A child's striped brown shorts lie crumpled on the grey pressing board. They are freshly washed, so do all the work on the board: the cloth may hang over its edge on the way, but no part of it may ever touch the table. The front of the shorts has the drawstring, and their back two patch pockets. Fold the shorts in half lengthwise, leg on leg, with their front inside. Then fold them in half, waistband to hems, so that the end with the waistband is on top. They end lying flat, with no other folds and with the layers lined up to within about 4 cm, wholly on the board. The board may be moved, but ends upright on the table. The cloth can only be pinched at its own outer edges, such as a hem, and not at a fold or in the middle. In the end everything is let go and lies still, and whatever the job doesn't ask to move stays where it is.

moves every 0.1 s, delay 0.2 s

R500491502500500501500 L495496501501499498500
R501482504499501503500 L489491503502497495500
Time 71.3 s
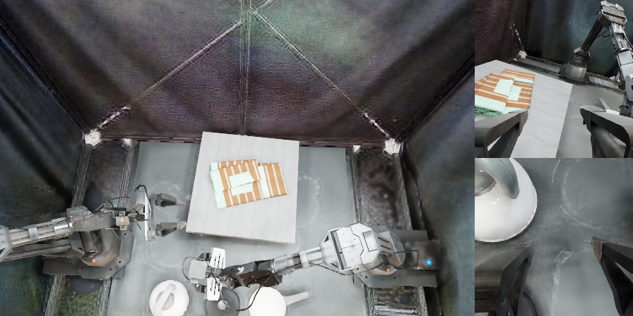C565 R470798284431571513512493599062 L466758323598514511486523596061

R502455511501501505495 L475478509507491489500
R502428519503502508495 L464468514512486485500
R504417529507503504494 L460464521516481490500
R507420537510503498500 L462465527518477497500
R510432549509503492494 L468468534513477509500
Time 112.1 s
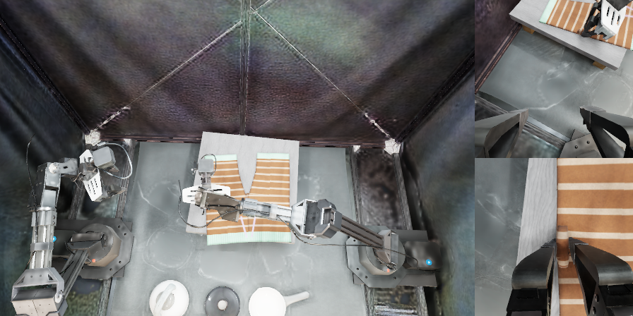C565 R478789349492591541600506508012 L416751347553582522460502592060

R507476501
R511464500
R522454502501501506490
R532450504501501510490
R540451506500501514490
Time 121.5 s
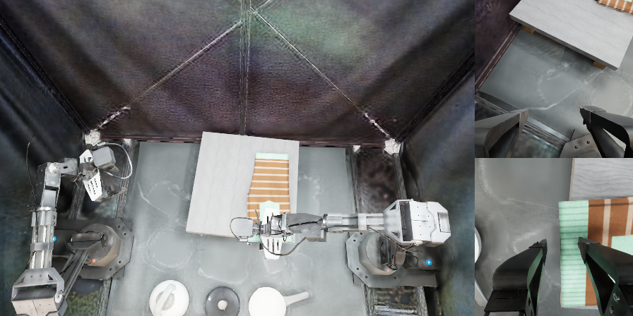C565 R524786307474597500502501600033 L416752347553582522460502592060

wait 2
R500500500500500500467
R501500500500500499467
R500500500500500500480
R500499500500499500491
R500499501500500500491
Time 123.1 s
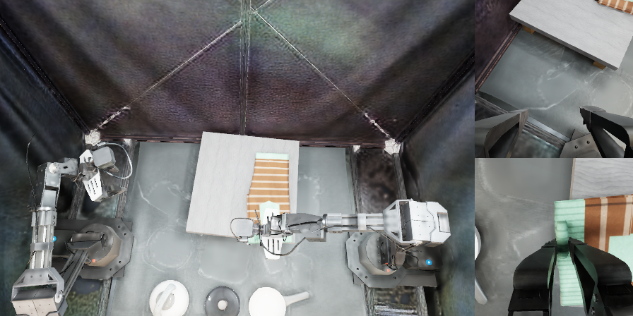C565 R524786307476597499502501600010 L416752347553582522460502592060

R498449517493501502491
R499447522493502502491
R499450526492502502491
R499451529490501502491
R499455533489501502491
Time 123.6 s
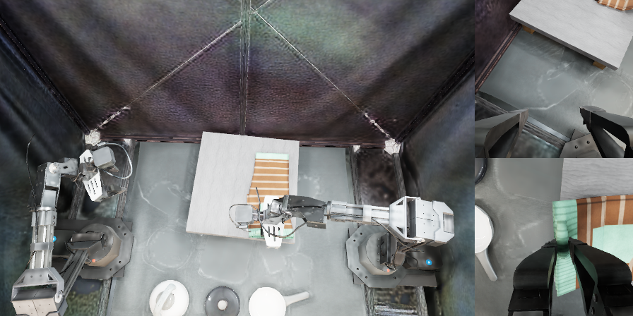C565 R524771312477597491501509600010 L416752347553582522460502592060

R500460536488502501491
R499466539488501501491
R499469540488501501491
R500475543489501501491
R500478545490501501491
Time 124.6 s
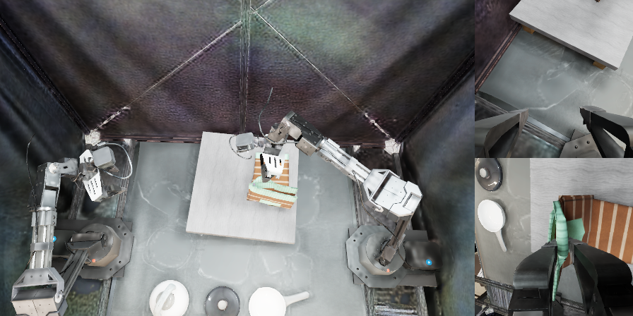C565 R524748347476590463502538592010 L416752347553582522460502592060

R501512546497500502491
R501519542
R501523539
R501528534499500502491
R501532530
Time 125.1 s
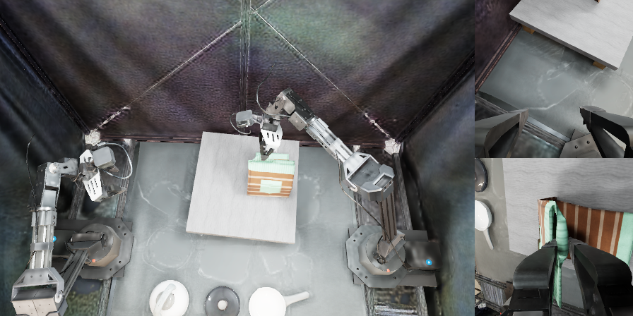C565 R524755367476587458502544590010 L416752347553582522460502592060

R501530522
R501525516
R501517509
R502512504
R503505502
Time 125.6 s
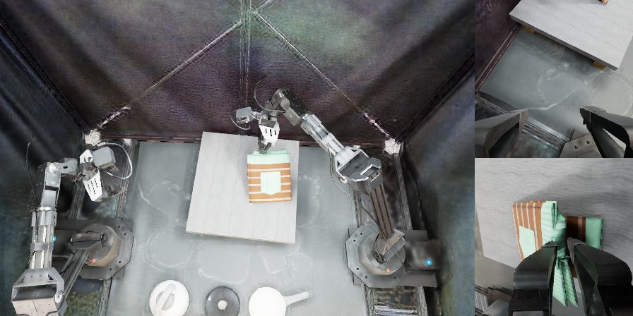C565 R524769377475587457501544590010 L416752347553582522460502592060

R503500501
R503497500
R502496501
R502496501
R502496501
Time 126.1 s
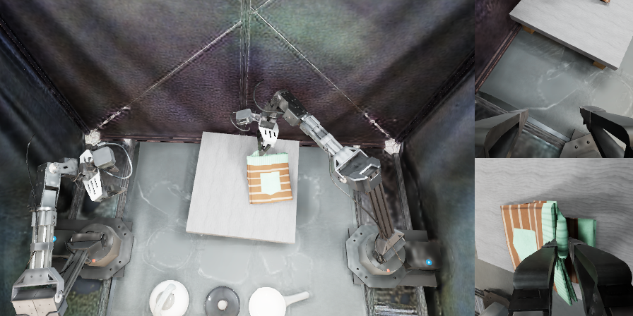C565 R524772378475587457501545590010 L416752347553582522460502592060

R502495501
R502496500
R501496499
R500495499
R500496499
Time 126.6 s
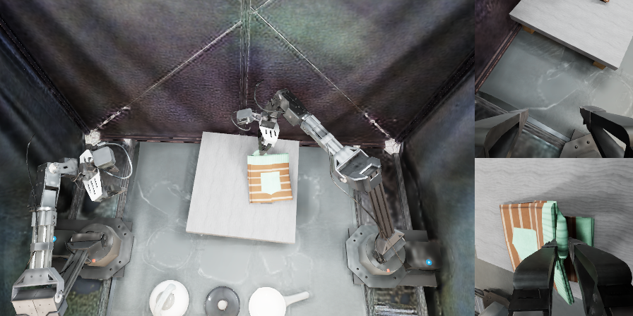C565 R524772378475587457501545589010 L416752347553582522460502592060

R500495500
R500496500
R500497500
hold
hold
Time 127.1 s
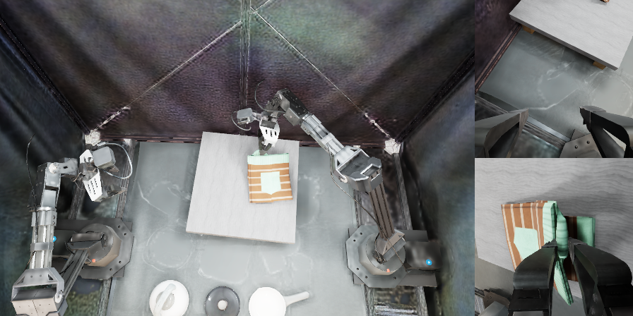C565 R524772378474587457501545589010 L416752347553582522460502592060

hold
hold
hold
hold
R500500500500501500525
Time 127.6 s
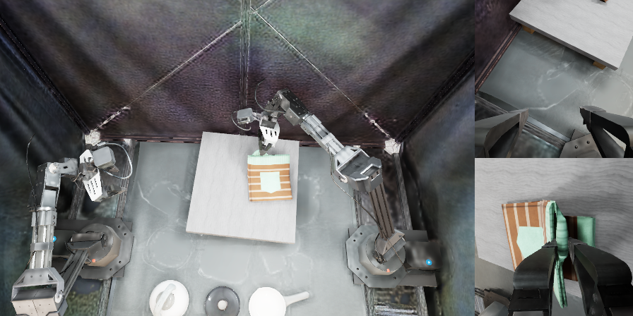C565 R524771378474587457501545589010 L416752347553582522460502592060

R500500500499501500525
R500500500499500500519
hold
hold
hold
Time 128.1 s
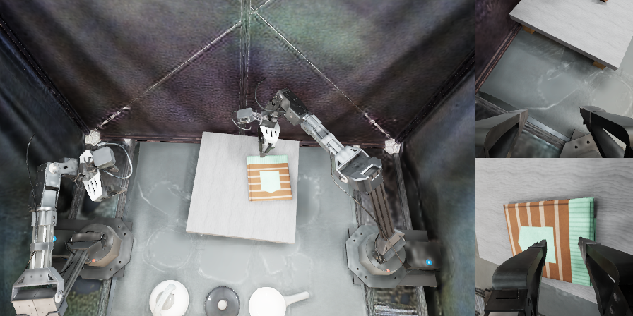C565 R524771378474586457501545589033 L416752347553582522460502592060

hold
R502494500501501500500
R505487500502501501500
R519470495505504501500
R532454489507506500500
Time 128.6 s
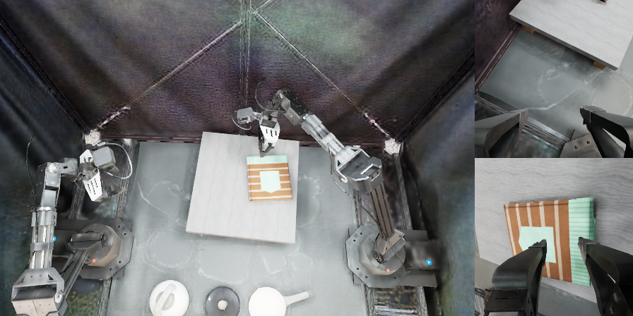C565 R524770378474586457501545590033 L416752347553582522460502592060

R545455482513510497500
R553463476516514493500
R557474472519514493500
R559480470521513493500
R550487474519510495500
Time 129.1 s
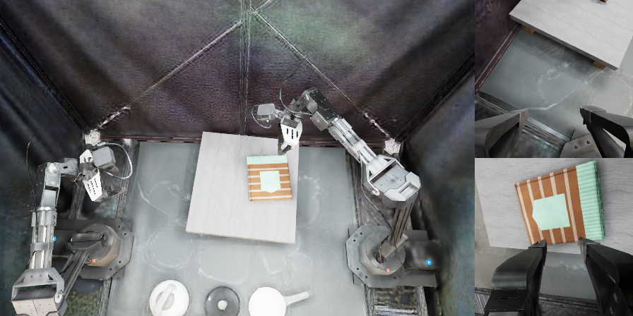C565 R540753371472593476515529594033 L416752347553582522460502592060

R541492477517507497500
R527499484511505497500
R517503489507503498500
R507507494503501497500
R502508497
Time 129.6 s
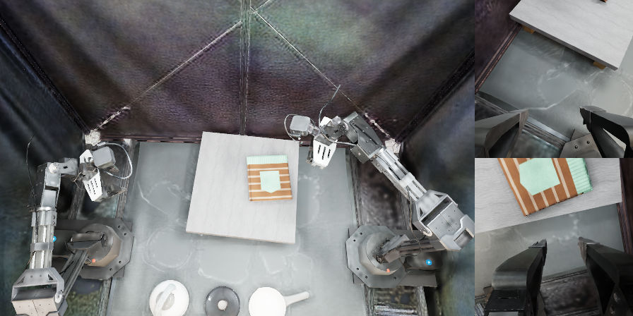C565 R559744362473596504529504595033 L416752347553582522460502592060

R499510499
R499511499
R498510499
R498508499
R498507500
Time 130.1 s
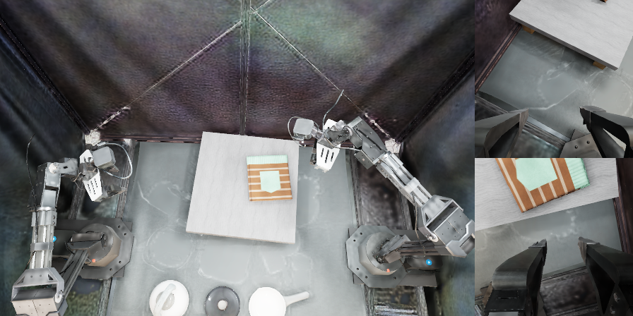C565 R561744361475596508531500595033 L416752347553582522460502592060

R499505501
R500502501
hold
hold
hold
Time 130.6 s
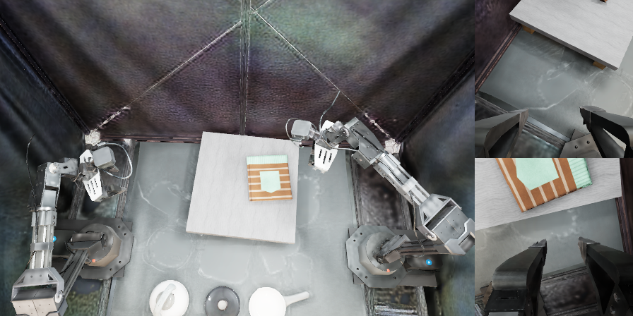C565 R560746361476597507530501595033 L416752347553582522460502592060

hold
hold
hold
hold
hold
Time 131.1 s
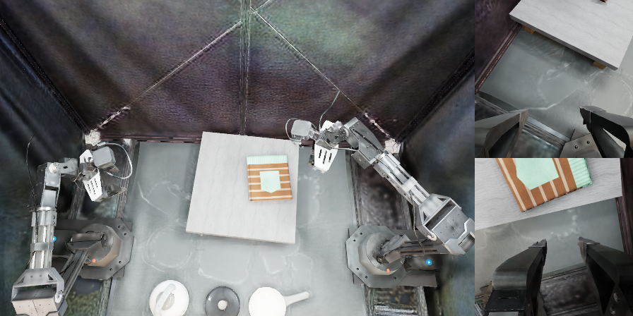C565 R560746361476597507530501595033 L416752347553582522460502592060

hold
hold
hold
hold
hold
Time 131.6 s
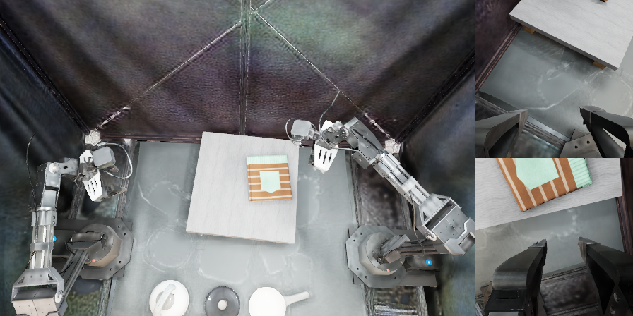C565 R560746361476597507530501595033 L416752347553582522460502592060

hold
hold
hold
hold
hold
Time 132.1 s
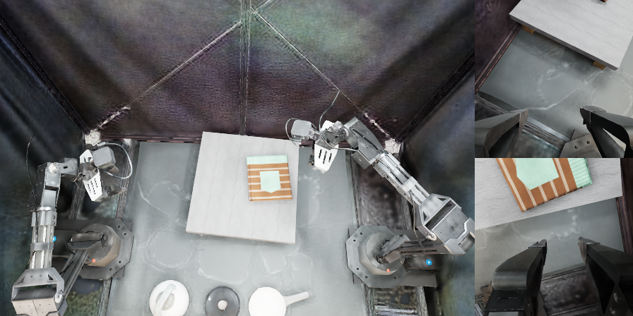C565 R560746361476597507530501595033 L416752347553582522460502592060

done
